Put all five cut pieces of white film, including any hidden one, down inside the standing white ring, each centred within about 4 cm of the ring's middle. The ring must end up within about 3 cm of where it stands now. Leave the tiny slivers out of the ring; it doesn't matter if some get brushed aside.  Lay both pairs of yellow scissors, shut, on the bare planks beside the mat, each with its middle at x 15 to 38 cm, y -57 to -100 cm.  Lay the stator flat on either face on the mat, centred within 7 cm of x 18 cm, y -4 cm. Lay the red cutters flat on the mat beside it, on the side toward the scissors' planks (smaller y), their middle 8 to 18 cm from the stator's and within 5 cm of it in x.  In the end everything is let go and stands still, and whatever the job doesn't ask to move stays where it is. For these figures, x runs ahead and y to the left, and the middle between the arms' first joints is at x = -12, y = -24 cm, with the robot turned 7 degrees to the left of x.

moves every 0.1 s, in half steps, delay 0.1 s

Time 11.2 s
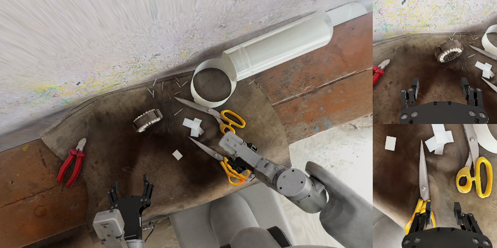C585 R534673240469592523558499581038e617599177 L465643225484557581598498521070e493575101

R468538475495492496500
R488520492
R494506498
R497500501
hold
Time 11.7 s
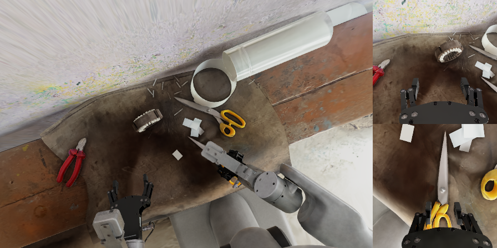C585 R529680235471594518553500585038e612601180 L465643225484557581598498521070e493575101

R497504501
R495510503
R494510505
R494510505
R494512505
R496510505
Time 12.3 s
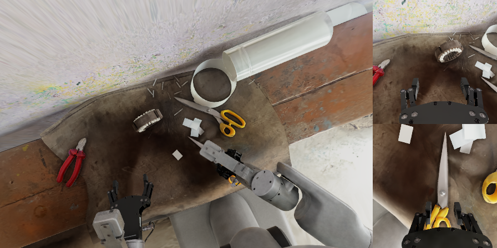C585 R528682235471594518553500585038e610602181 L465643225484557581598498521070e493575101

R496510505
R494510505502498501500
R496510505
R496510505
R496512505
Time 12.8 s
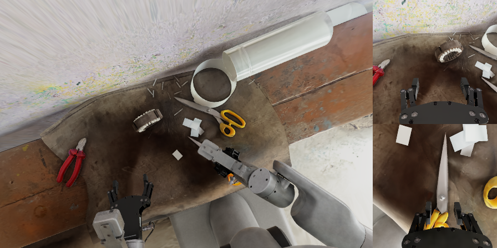C585 R527685236471594518553499585038e609602182 L465643225484557581598498521070e493575101

R495510503
R497512501
R497514501
R499510502
R499506502
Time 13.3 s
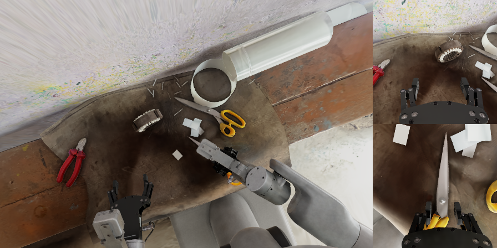C585 R526688237471594518552499585038e608603183 L465643225484557581598498521070e493575101

R499506502
R500508500
R499508502
R500508500
R499508502
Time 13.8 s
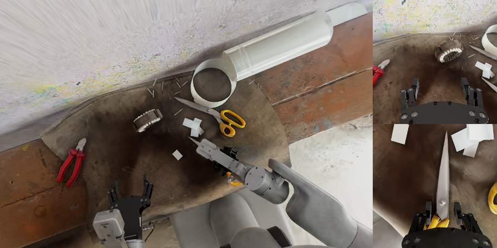C585 R526689237471594518552499585038e608603183 L465643225484557581598498521070e493575101

R500508500
R499508502e505502512
R499508502e505502512
R503508503
R502508501
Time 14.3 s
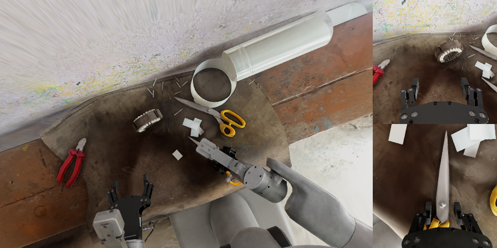C585 R526691237471594519553500585038e608603185 L465643225484557581598498521070e493575101

R500500500
R500500500
hold
hold
hold
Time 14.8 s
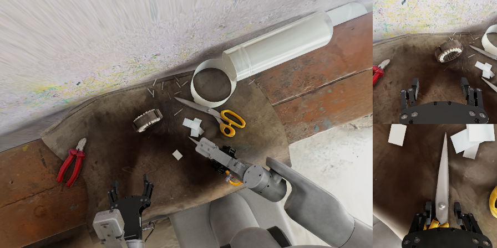C585 R526691238471594519553499585038e608603185 L465643225484557581598498521070e493575101

R501498498
R500498500500500500463
R500498500501500503463
R500500500501500503475
R503500499500500500478
R502500501500500500478
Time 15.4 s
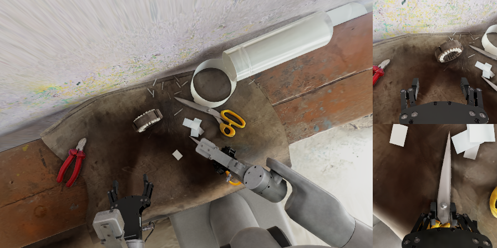C585 R526691237470594519552500585023e608603185 L465643225484557581598498521070e493575101

R500500500500500500478
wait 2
R500468500
R500438500
R496454501
R496486499
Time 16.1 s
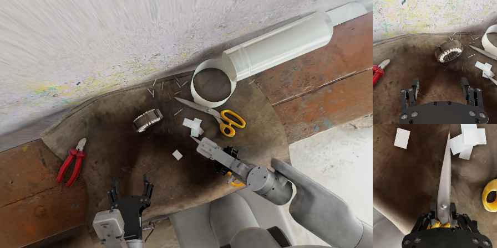C585 R526684238470594519553500585023e610603184 L465643225484557581598498521070e493575101

hold
hold
R515490507
R528482517
R563480541
R587482557
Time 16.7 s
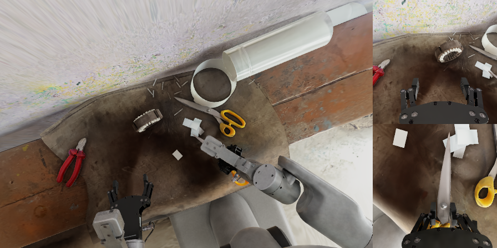C585 R530681240470594518552500585023e614602186 L465643225484557581598498521070e493575101

R604486569
R602488570
R604492569
R606496569
R606500569
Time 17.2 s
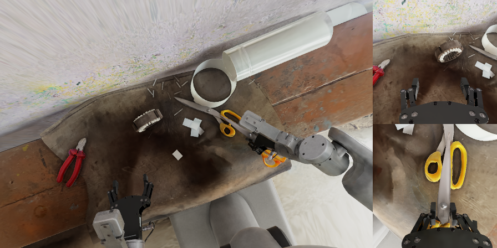C585 R554678255469593518552501585023e631595194 L465643225484557581598498521070e493575101

R606502569
R606506569
R606508569
R608510570
R605514571
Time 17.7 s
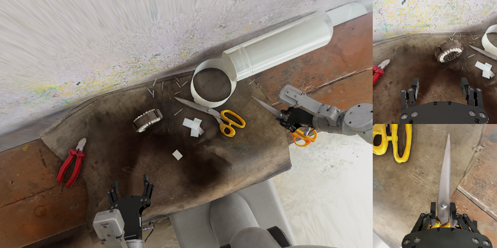C585 R579679272469594518552500585023e643587201 L465643225484557581598498521070e493575101

R600520568
R593524563
R572528550
R552528540
R532528525
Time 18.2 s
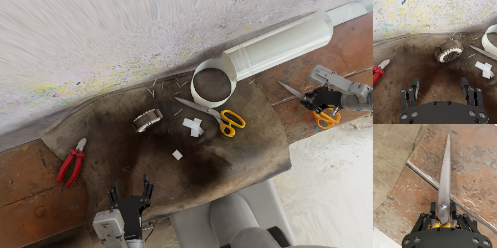C585 R601685285470594518552500585023e646583209 L465643225484557581598498521070e493575101

R520526517
R508524509
R503520505
R499510504500500500514
R497504501500500500514
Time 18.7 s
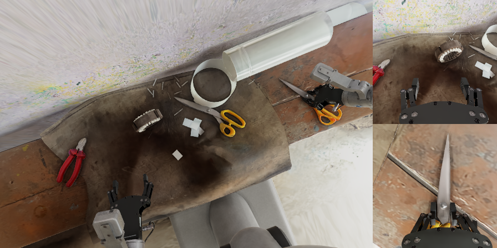C585 R605691288470594519552500585023e644585212 L465643225484557581598498521070e493575101

R498502499500500500512
hold
hold
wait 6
R491480495
R480460490
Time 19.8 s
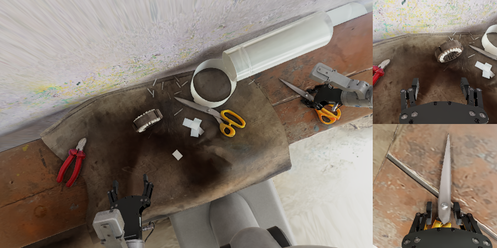C585 R605690288471594519552500585035e643585212 L465643225484557581598498521070e493575101

R441448481503502503500
R404448472503502505500
R377458463501500509500
R372466466503500509500
R371476465505500510500
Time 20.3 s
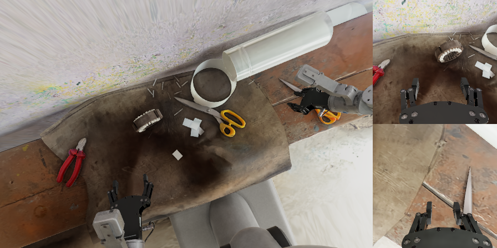C585 R585679283468592521554499584035e643587207 L465643225484557581598498521070e493575101

R368480466505500510500
R367486468503500509500
R362486471503502509500
R364492473503502509500
R362496473503500509500
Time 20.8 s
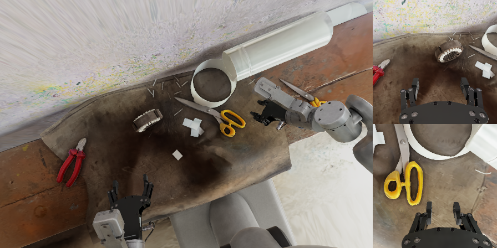C585 R553676275463589526555499583035e629597202 L465643225484557581598498521070e493575101

R377508478504500508500
R387516481502500507500
R424520488
R453520497
R484514503
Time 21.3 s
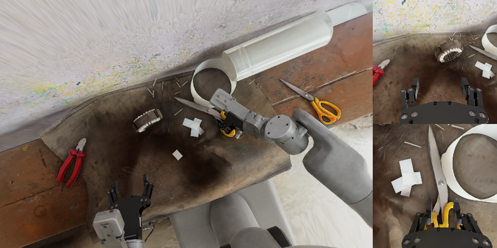C585 R527679271459587527555500583035e612604201 L465643225484557581598498521070e493575101

R494504500
hold
hold
R496514507
R489528513501502503500
R492536512
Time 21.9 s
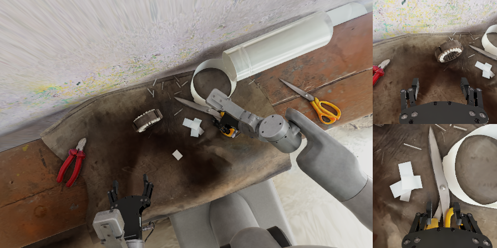C585 R525683272459587528556500583035e609604202 L465643225484557581598498521070e493575101

R496540507
R501532504
R499520502
R499510502500500500465
R497502501500500500465
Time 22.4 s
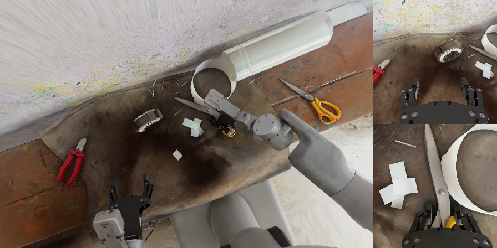C585 R525690273458586528556500583032e606605204 L465643225484557581598498521070e493575101

R500500500500500500472
R500500500500500500472
R500500500500500500472
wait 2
R500482500
R500464500
R499458502
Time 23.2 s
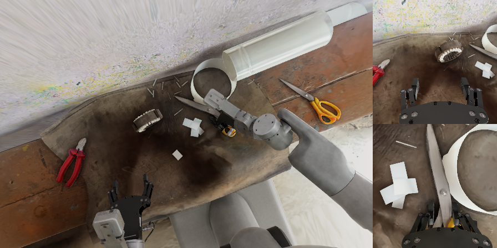C585 R524688273459587528556500583029e606605204 L465643225484557581598498521070e493575101

R502466501
R502480501
R502494501
hold
hold
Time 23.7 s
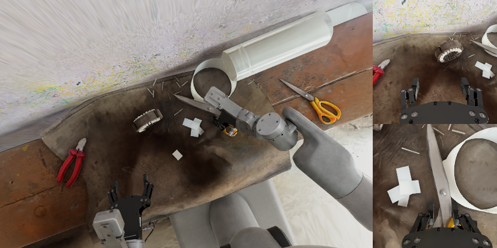C585 R524683273458586528556500583029e609604203 L465643225484557581598498521070e493575101

R523490499
R542480499
R586480500501496498490
R616482497
R637490504501494498490
R633492505500492500490
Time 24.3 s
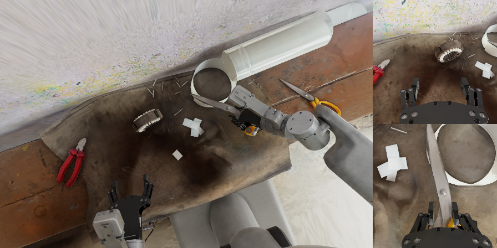C585 R542678273457586527554501584029e623600201 L465643225484557581598498521070e493575101

R636494514501492498490
R635496518501492496490
R634500528501492496490
R635504532499492497490
R632506540501492498490
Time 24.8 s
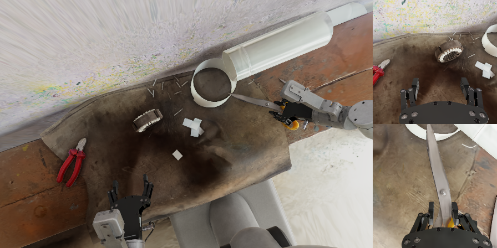C585 R574677277455586523547501588029e643587202 L465643225484557581598498521070e493575101

R630508548501492496490
R626514553501494498490
R622514564501494498490
R615518568501496498490
R607522572503496499490
